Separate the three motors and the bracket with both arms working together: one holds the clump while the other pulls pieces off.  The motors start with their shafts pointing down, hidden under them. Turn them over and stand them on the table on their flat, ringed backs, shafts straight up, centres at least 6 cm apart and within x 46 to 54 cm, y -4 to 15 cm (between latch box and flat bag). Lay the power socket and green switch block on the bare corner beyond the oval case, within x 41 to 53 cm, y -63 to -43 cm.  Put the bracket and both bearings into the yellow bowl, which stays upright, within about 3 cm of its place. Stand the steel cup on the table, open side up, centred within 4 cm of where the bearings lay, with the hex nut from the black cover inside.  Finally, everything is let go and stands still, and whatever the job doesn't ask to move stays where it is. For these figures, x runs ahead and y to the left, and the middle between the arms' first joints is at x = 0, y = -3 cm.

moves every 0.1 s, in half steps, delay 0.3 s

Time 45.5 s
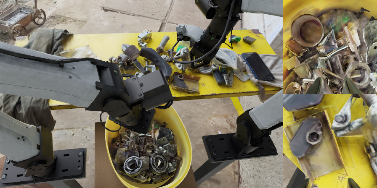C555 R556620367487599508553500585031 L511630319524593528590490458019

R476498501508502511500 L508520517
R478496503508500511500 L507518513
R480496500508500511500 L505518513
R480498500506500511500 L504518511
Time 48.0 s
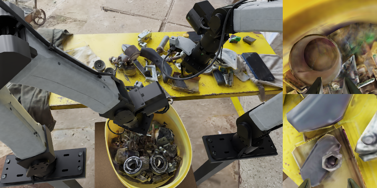C555 R550629365481597512557501582031 L512647327521592533592493462019

R496526503 L509510514505496497500
R498526502 L507510515505496497500
R500528502 L505512513504496499500
R500522500 L504508509
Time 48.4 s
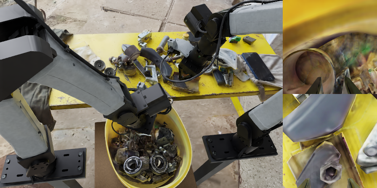C555 R549632366480597513557501582031 L514649329523591535592492462019

R500518500 L502504508
R502514500 L503498505
R502514500 L503498505
R504514497 L501498506
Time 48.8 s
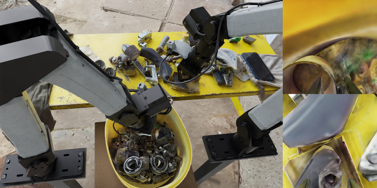C555 R549634366480597513557500582031 L515652330523591536593492463019

R504514497 L501498504
R504512497 L501498504
R502506498 L501498504
L501498504
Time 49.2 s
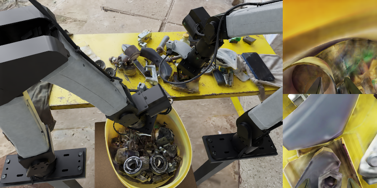C555 R548635367480597513557501582031 L515652330523590536593491463019

L500498502
L502496502
L502496502
hold
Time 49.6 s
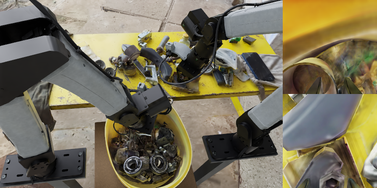C555 R548636366481597512557501582031 L515652330522590537593492463019

hold
R502500500500502500469 L502498500500500498481
R502500500500502500469 L502498502500500498481
R502500500500502500482 L504498499500500498492
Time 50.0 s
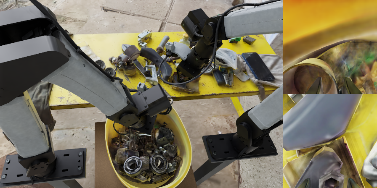C555 R549636366481597512557501582031 L515652331522590537593492464019

R500500500500500500482 L502498500500500498492
R500500500500500500482 L502498500500500498492
R500478500 L504452499
R500454500 L502408500
